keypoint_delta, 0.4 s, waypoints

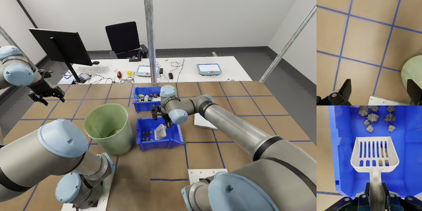R 40 729 449, 1 100 -2, -9 2 100, 21. L -616 538 495, 0 100 0, 97 0 26, 88. Camera 917, -2 76 65, 100 3 0

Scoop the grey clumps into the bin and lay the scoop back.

R487515491505500525509499483 L500500500
